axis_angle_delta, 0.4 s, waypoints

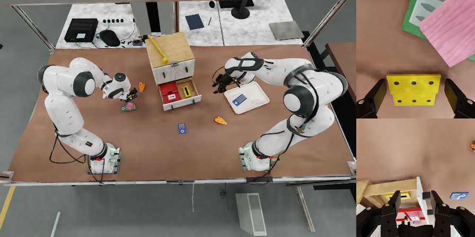R 423 -259 160, -4 50 -86, -100 -7 0, 54. L 458 404 7, 18 12 -98, -53 85 1, 88. Camera -274 -8 1192, 41 1 -91, -1 -100 -2

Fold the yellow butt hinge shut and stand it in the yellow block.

right position: 0.0 0.0 0.0; gripper: 5.4
left position: 0.1 -0.2 -0.8; rotation: -0.74 -0.67 0.03 0.8; gripper: 8.7
